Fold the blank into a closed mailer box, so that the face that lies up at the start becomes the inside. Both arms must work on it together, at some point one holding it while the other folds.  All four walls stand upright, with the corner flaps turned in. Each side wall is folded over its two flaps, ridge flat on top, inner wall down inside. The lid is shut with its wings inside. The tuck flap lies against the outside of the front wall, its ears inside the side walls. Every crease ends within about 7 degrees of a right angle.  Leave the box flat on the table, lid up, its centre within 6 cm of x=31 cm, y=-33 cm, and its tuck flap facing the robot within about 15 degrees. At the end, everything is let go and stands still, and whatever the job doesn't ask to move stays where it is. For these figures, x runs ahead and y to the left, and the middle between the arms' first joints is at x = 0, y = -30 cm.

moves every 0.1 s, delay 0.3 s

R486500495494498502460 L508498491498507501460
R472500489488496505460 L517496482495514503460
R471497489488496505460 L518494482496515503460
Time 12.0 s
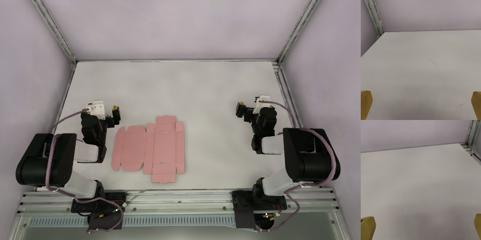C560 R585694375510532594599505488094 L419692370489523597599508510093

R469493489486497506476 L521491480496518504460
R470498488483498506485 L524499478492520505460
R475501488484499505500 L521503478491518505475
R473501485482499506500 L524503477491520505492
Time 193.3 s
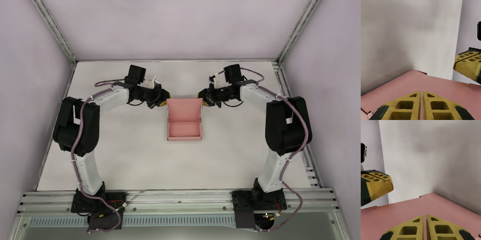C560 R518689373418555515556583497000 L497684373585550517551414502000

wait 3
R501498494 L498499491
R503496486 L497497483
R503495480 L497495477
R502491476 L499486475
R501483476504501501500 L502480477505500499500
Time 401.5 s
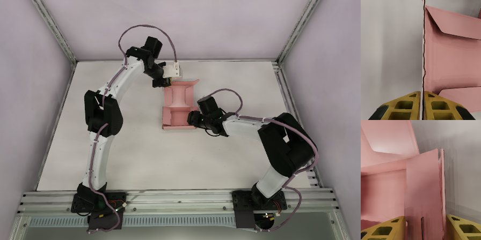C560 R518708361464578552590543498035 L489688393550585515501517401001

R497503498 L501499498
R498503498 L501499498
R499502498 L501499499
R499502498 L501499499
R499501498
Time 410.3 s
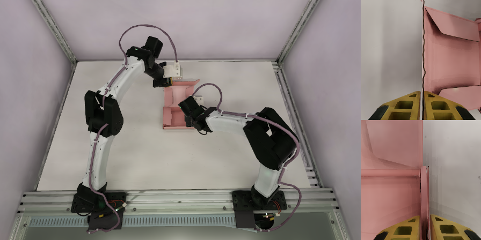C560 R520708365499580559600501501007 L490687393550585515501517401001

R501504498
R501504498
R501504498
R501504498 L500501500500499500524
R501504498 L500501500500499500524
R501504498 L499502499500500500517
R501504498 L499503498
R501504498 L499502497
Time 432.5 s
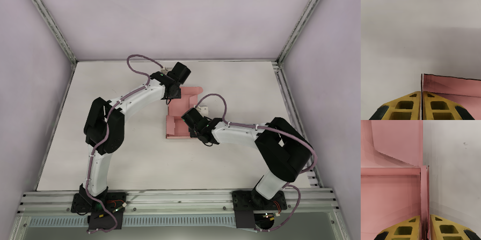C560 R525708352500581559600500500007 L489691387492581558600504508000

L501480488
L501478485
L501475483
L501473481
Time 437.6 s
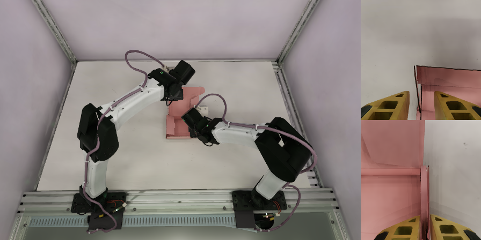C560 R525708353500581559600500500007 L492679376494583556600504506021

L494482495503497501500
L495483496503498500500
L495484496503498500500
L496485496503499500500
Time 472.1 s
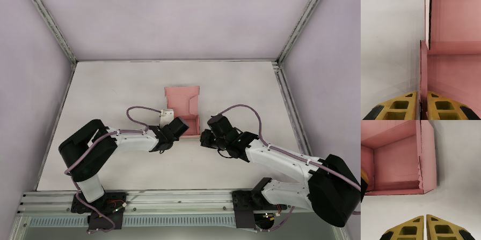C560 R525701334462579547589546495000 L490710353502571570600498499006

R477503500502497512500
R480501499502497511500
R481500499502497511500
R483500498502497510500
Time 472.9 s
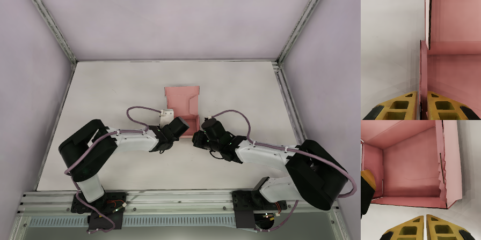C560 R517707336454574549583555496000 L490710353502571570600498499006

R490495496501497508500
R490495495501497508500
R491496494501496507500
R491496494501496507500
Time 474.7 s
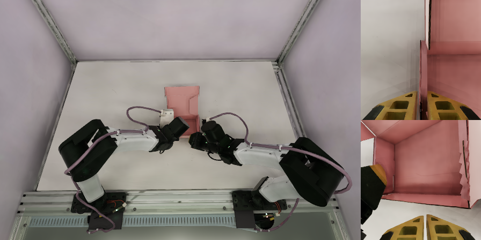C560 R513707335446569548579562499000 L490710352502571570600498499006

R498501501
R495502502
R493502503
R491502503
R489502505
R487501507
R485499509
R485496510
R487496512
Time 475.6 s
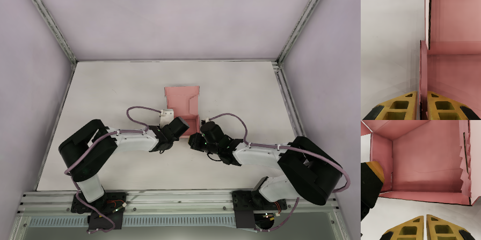C560 R512708334447571547579561498000 L490710352502571570600498499006

R490495514
R491496515
R492496515
R492497515
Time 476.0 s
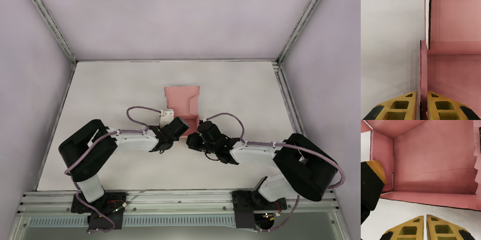C560 R510708335446571546579561499000 L490710352502571570600498499006

R493497515
R494497516
R494497517
R493497515
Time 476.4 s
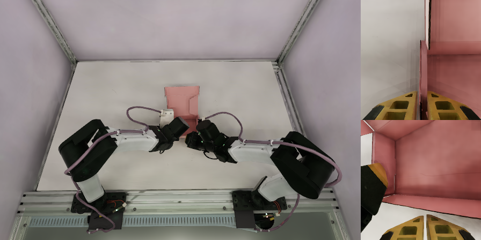C560 R509709336446571546579561498000 L490710352502571570600498499006

R493497512
R493496510
R494496510
R494496510
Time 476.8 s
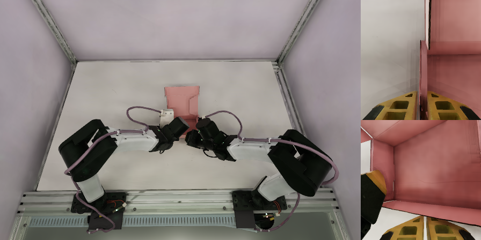C560 R509709338447571547579561497000 L490710352502571570600498499006

R494496510
R495497508
R496496507
R497496506
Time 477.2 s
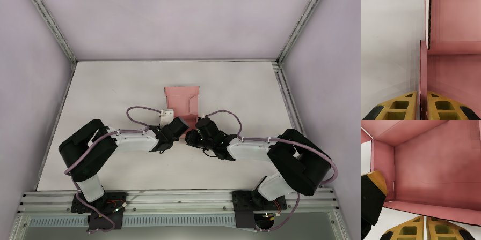C560 R508709339447571546579561498000 L490710353502571570600498499006

R498496505
R498496504
R499496503
R499496503
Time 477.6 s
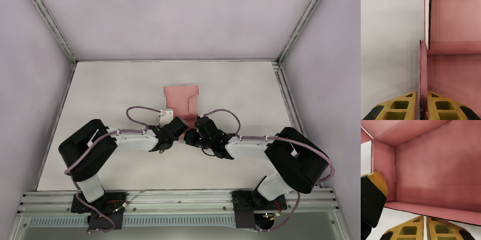C560 R508709340447571546579561499000 L490710353501571570600498500006

R498496503
R499497503
R499497503
R499497502
R499497502
R499497502
R499497502
R499498502
R499498502
R499498502
R499498501
hold
R502498496
R505497491
R508496486
R510496482
R522493479
R534496476497500496500
R545502474495501486500 L496500502
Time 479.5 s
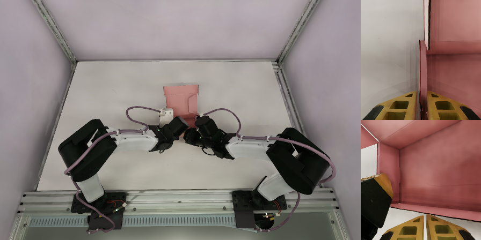C560 R507704341444566550577564501000 L490710353502571570600497500006

R551509473494502476500 L496500503
R550517479493502468500 L496499503
R548517489493503464500 L496500503
R543515501494504463500 L496500503
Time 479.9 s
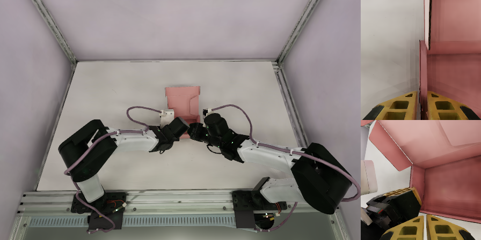C560 R511692342442558558574567506000 L491710352503572569600497498006

R541514507495504463500 L497500502
R539518510494504462500 L498500502
R539522510494505461500 L498500502
R538520510494505461500 L498500502
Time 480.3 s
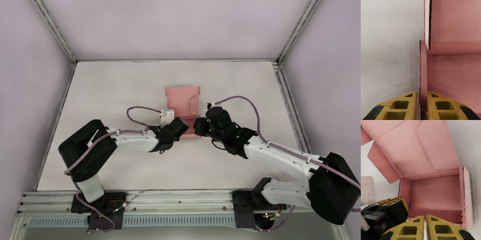C560 R519685347458564565586551505000 L491710352503572569600497498006

R537517511494505462500 L498500501
R529517512494505464540
R520519511494504465540
R518525499492503472525
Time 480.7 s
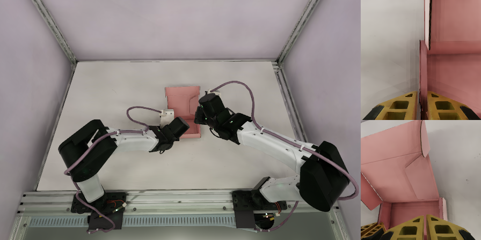C560 R524680359482567572597526501000 L491710352503571570600497499006

R511530489490501478540
R504532482489500482540
R496532482489499485523
R497532482488499487500
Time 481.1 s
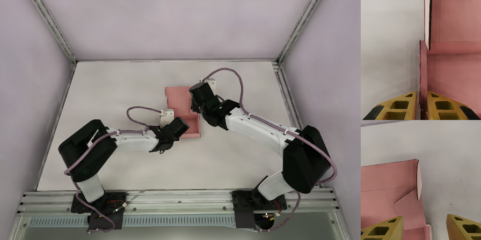C560 R526678368496566575599510496049 L491710352502571570600498499006

R505532482488500488500
R510531484489501488500
R512532484489501489500
R512533485489501489500
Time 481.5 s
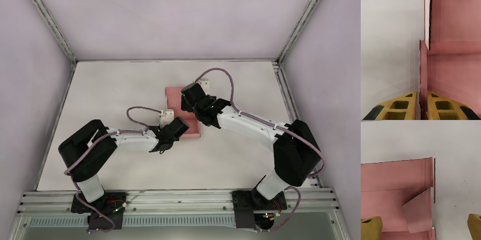C560 R521680370498566575600505498081 L490710352502571570600498499006

R511531485490501490500
R510529486490501490500
R509527488491501491500
R510526488491501492500
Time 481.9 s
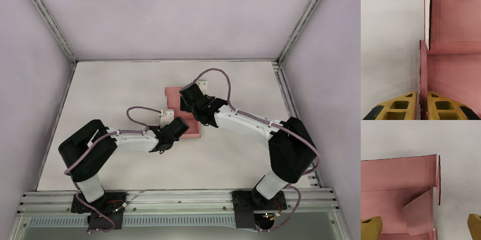C560 R520682370500567574600503497081 L490710352502571570600498499006

R510525486492501492500
R511523485492500492500
R511523485492500492500
R512523484491500491500
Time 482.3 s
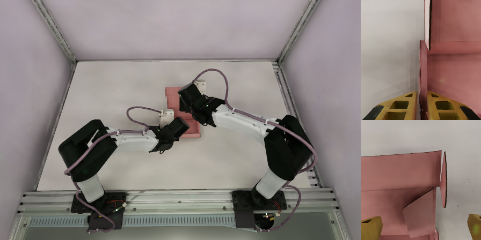C560 R520684371500568573600502497081 L490710352502571570600498499006

R512524484491501491500
R512524484491500491500
R513522484491501492500
R513518486492501493500
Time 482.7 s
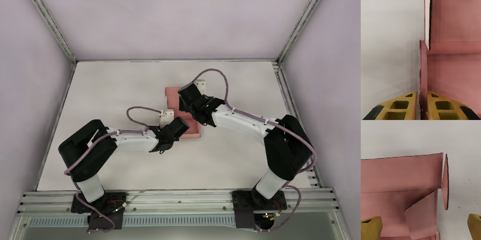C560 R519684371500567574600503497081 L490710352502571570600498499006

R511515487494501494500
R508512490495500495500
R505507493497500497500
R501502497
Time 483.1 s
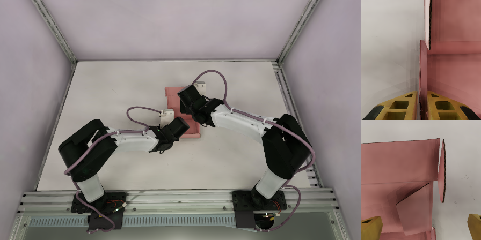C560 R522688369504571570600498496081 L490710352502571570600498499006

hold
hold
R498499500
hold
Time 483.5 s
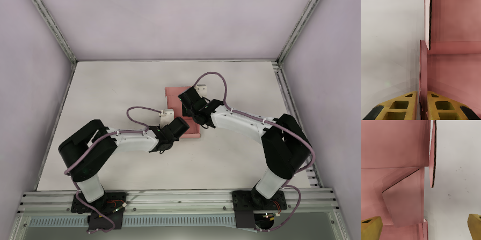C560 R524690367506573568600495496081 L490710352502571570600498499006

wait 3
R503499493498500501500
R506499484496500501500
R508501477491500502500
R508499472487499503500
R507497471485499506460
R505499470483499507460
R504502470481499507464
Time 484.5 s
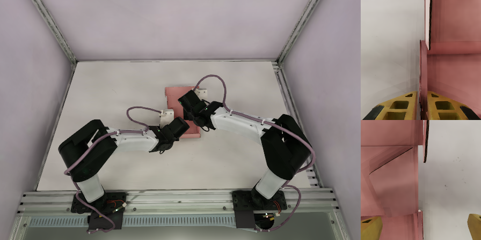C560 R526693363509577563600492496081 L490710352502571570600498499006

R503505469480499507484
R502500478485500507492
R499500483487500507500
R496500486488500507500
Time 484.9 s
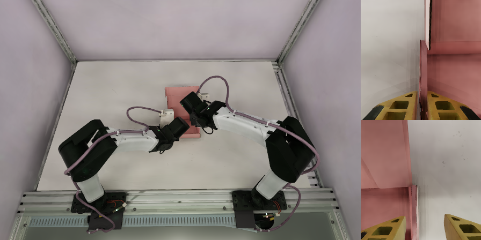C560 R528696354508587549600492498027 L490710352502571570600498499006

R494501487488500508500
R494499491490500507500
R492499496492500506500
R490500499494500505500
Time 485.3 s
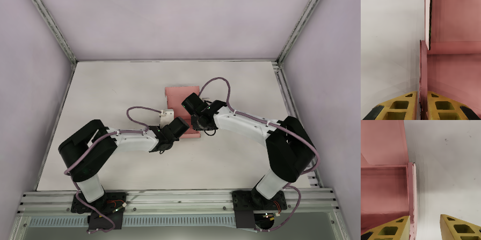C560 R528698349506591540600495499027 L490710352502571570600498499006

R489501501494500505500
R489501502495501505500
R488500502495500505500
R488499502496500505500
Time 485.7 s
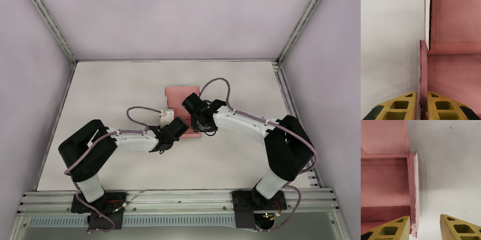C560 R528700348505593536600495499027 L490710352502571570600498499006

R489497502496500505500
R490496501497500505500
R491494502497500505500
R492494501497500505500
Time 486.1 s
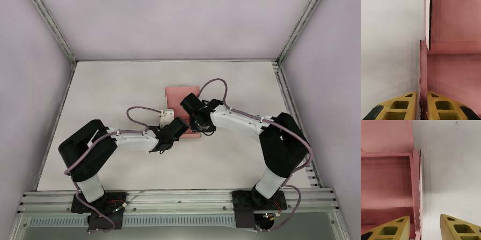C560 R527702348505594533600495498027 L490710352502571570600498499006

R492494501497500505500
R492494501497500505500
R494495501498500504500
R498498500
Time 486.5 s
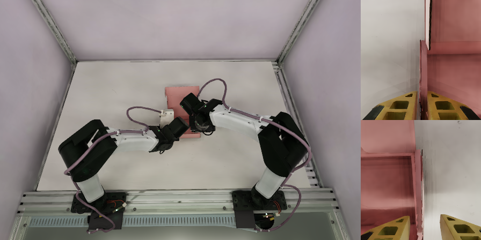C560 R526702348504594533600497498027 L490710352502571570600498499006

hold
hold
hold
hold
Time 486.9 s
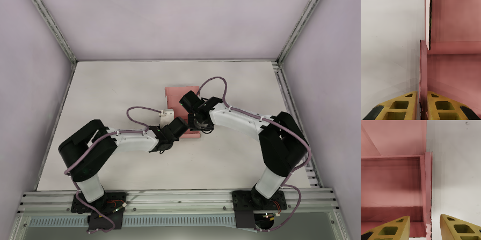C560 R524701348500595531600500498027 L490710352502571570600498499006

hold
R500504501
R501508501
R501511501
R502513500
R502514500
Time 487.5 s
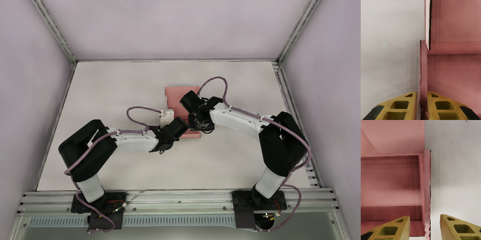C560 R524701348501595530600500498027 L490710352502571570600498499006

R502516500
R501516501
R501516501
R500513501
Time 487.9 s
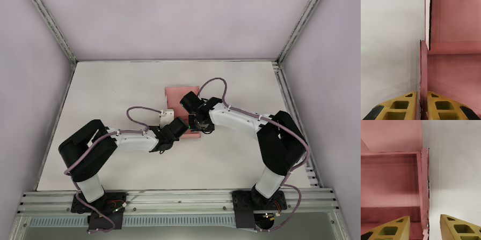C560 R525703348502596529600499498027 L490710352502571570600498499006

R500510501
R500507501502499501495
R500507501502499501495
R501507500
